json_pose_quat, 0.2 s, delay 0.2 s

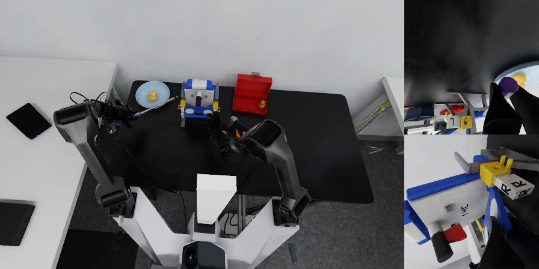R 386 -8 139, 88 34 -33, -36 1 -93, 14. L 404 348 89, 41 -41 -82, 84 52 16, 20. Camera -150 14 988, 46 1 -89, 5 -100 2
{"right": {"position": [0.386, -0.008, 0.139], "rotation": [0.497, -0.638, 0.509, -0.293], "gripper": 0.014}, "left": {"position": [0.404, 0.348, 0.089], "rotation": [0.293, 0.484, 0.821, -0.077], "gripper": 0.020}}

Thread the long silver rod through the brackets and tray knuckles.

{"right": {"position": [0.386, -0.007, 0.137], "rotation": [0.494, -0.642, 0.511, -0.287], "gripper": 0.000}, "left": {"position": [0.434, 0.374, 0.107], "rotation": [0.324, 0.613, 0.719, -0.049], "gripper": 0.009}}
